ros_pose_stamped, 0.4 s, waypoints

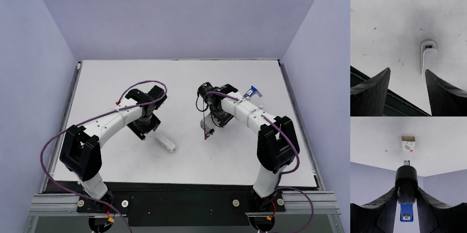R 358 -231 129, 28 -38 -88, 79 61 -2, 30. L 263 135 110, 18 20 -96, 72 -69 -1, 54. Camera -157 10 951, 51 1 -86, -1 -100 -1
right_pose: {position: {x: 0.3578, y: -0.2308, z: 0.1294}, orientation: {x: 0.426, y: 0.872, z: -0.113, w: 0.213}}
right_gripper: {position: 0.0297}
left_pose: {position: {x: 0.2627, y: 0.1346, z: 0.1103}, orientation: {x: -0.912, y: -0.387, z: -0.122, w: 0.059}}
left_gripper: {position: 0.0540}

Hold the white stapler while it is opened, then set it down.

right_pose: {position: {x: 0.3565, y: -0.2252, z: 0.1106}, orientation: {x: 0.426, y: 0.867, z: -0.113, w: 0.233}}
right_gripper: {position: 0.0000}
left_gripper: {position: 0.0542}
